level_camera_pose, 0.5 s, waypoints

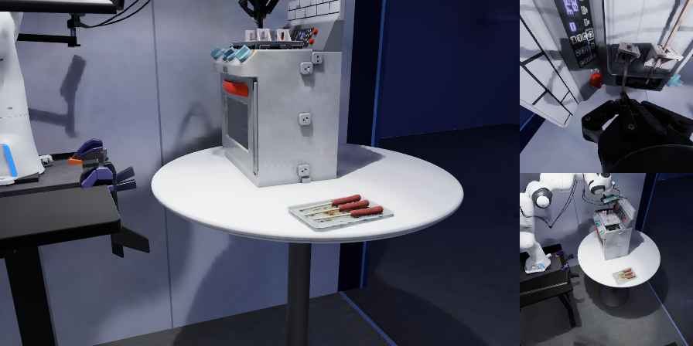R 1 -78 1400, 3 86 51, -95 18 -24, 4. Camera 367, 0 29 96, 100 0 0
R500481600503586551405518476004

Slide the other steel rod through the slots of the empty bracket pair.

R500480600503586551405518476000
